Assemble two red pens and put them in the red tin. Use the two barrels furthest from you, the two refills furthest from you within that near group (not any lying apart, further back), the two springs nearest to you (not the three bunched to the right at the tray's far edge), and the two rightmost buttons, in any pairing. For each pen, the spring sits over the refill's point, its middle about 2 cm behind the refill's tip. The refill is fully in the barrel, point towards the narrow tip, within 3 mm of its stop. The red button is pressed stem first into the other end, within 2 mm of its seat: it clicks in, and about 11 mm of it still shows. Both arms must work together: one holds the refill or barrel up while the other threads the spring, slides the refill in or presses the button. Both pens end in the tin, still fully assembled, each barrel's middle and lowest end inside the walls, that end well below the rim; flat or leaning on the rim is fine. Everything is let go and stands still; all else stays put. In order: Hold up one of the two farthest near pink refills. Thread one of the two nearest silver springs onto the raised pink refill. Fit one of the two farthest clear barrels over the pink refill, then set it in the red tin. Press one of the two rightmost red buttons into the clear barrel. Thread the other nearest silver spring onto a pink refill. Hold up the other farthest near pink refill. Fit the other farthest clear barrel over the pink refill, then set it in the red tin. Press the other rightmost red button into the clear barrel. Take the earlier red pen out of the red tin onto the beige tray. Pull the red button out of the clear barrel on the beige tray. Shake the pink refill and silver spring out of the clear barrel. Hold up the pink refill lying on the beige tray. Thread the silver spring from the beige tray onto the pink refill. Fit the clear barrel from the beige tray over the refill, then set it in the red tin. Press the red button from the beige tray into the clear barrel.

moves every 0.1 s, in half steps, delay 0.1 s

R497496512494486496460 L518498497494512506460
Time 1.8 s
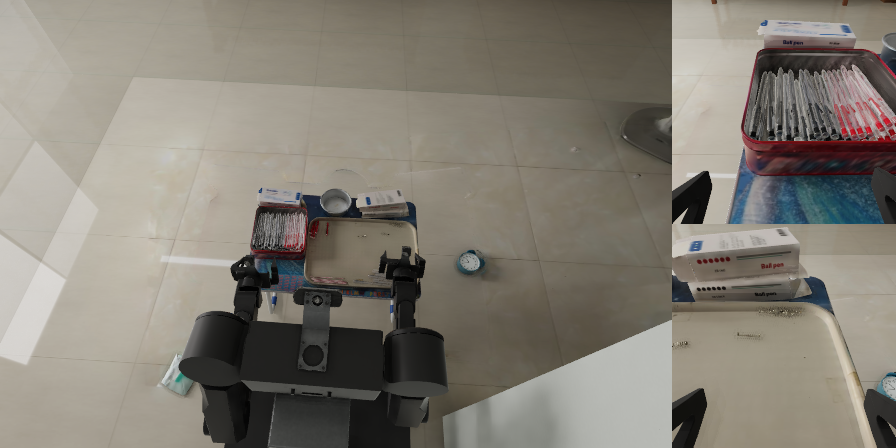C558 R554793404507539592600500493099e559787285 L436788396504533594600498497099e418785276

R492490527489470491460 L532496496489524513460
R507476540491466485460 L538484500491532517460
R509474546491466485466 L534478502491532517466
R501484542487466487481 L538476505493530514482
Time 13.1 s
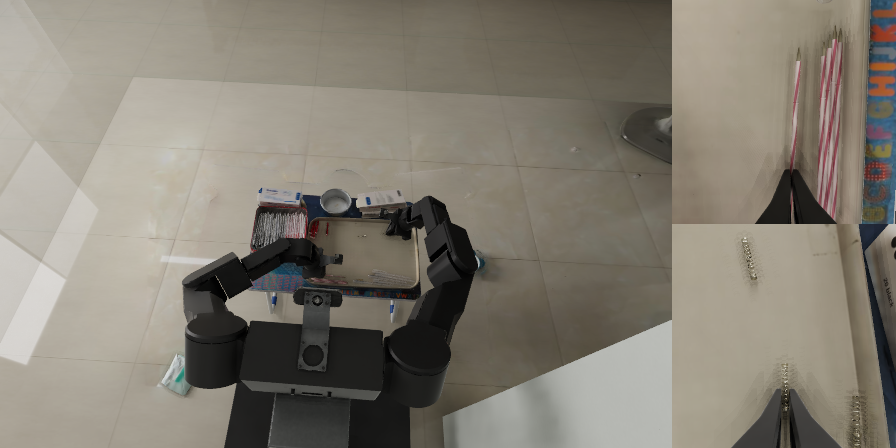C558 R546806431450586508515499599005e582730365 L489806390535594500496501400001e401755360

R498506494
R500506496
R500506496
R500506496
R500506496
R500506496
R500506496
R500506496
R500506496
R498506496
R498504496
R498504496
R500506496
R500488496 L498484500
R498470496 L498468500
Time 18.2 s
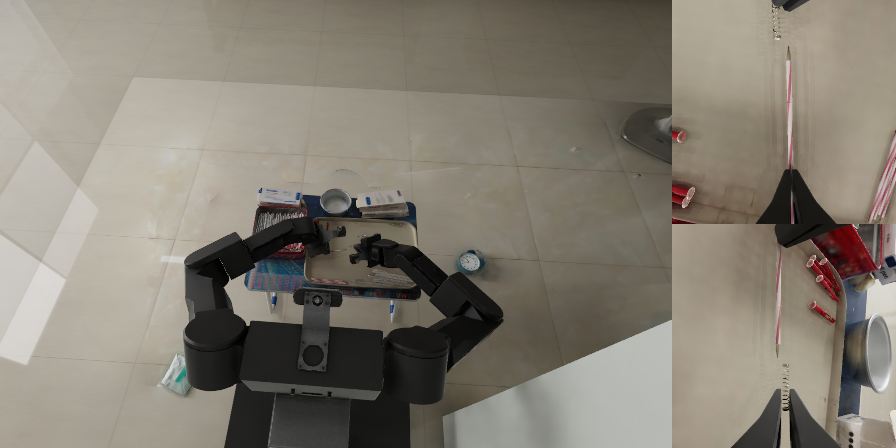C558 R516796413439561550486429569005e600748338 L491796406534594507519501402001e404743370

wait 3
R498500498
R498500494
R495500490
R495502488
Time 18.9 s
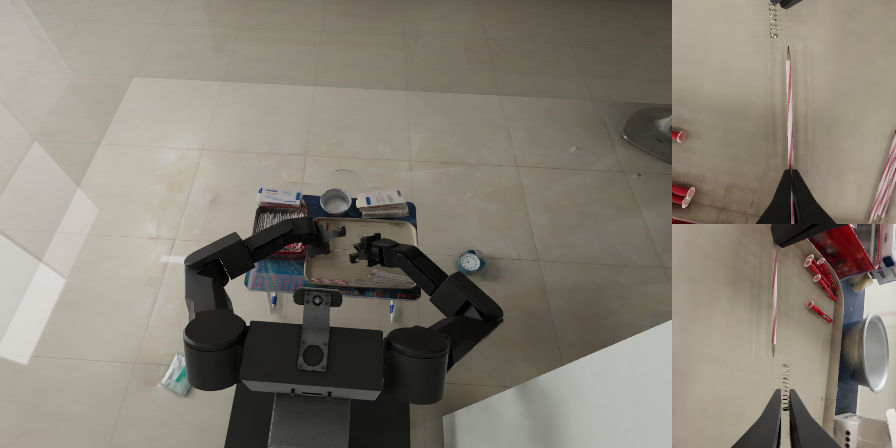C558 R515795413439561551486429569005e600748338 L491796406534594507519501402001e404743370

R499504490
R501506492
R502508494
R503508492
R503508492
R504506496
R504506496
R502506496
R502504498
R502504496
R500504496
R500504498
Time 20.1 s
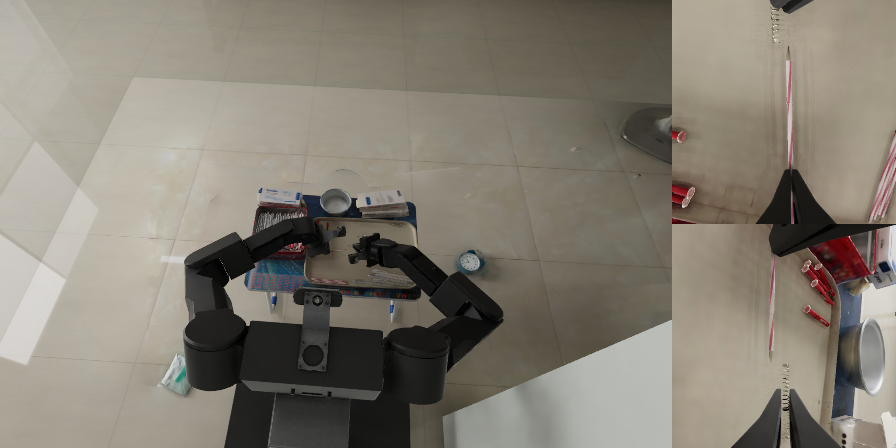C558 R515795412439561551486429569005e600748338 L491796406534594507519501402001e404743370

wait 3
R502502498
R502504498
R504506496
R504506496
R506504498
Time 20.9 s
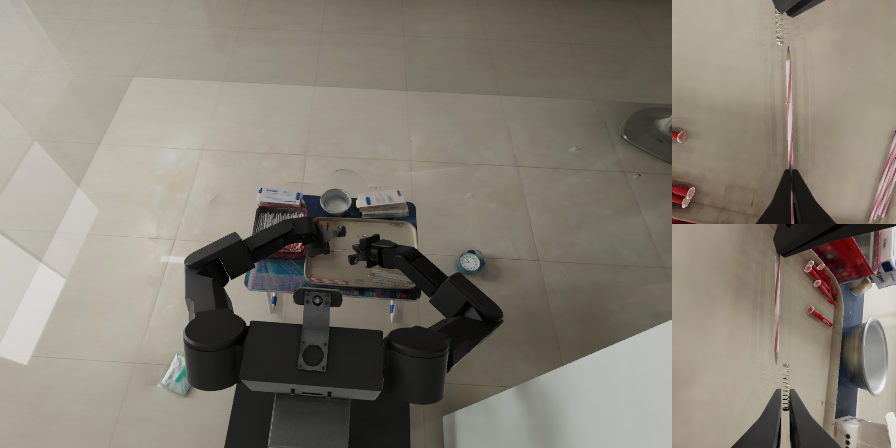C558 R515795412439560551487429569005e600748338 L491796406534594507519501402001e404743370

R506502498
R506500500
R506502500
R506502500
R506502500
R506500500
hold
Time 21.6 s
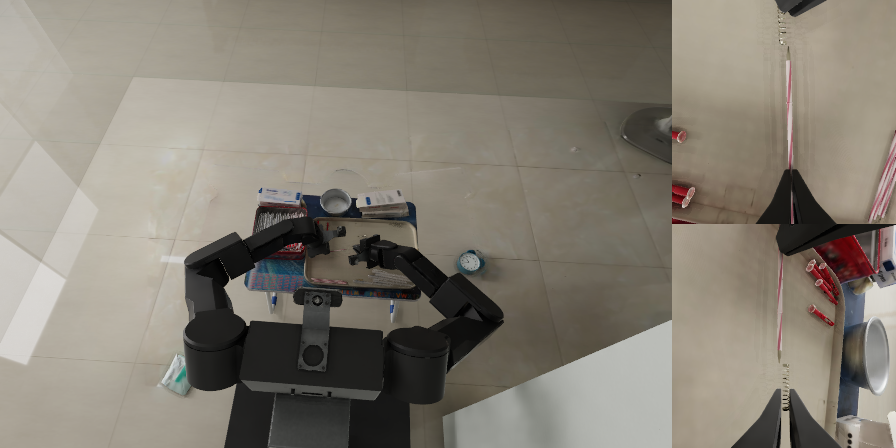C558 R515796411439561551487429569005e600748337 L491796406534594507519501402001e404743370

hold
hold
hold
R500502500
hold
hold
R500504498
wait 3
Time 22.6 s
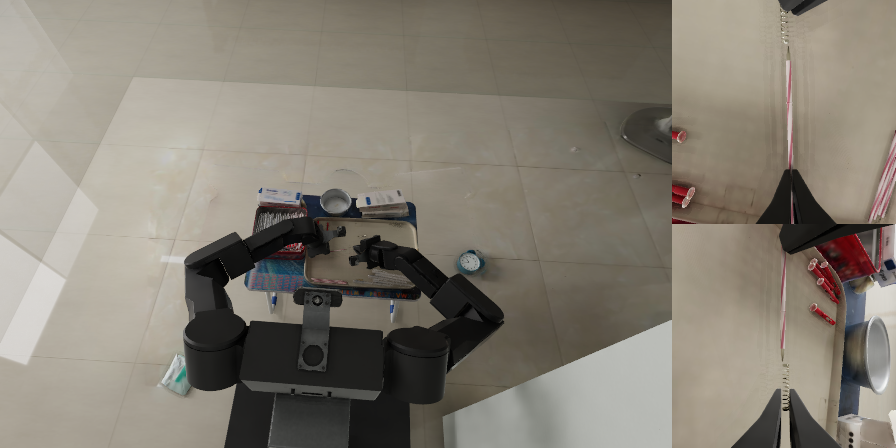C558 R515796411439561551487429569005e600748337 L491796406534594507519501402001e404743370

hold
hold
hold
hold
R500500500
hold
hold
hold
hold
R500502498
hold
hold
R500500498
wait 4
R498500498
hold
R494500498
R492500499
R488500497
R484500495
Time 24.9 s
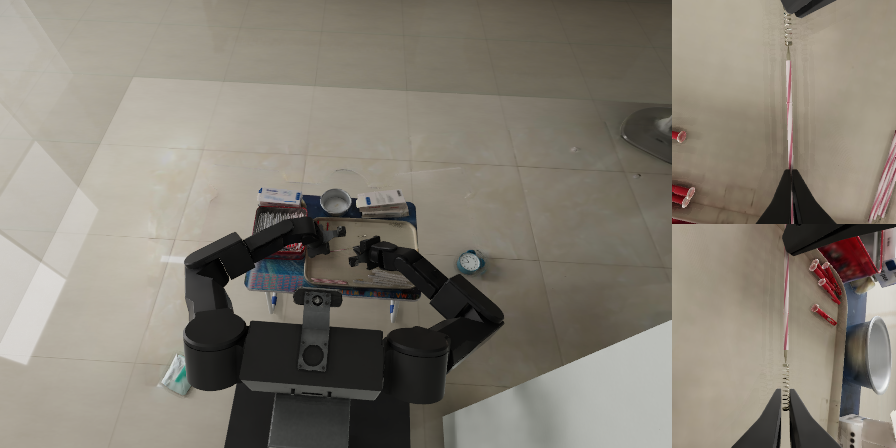C558 R515796411439561551486429569005e600749337 L491796406534594507519501402001e404743370

R484498497
R486498499
R488498499
R488498499
R488498499
R488498499
R488498499
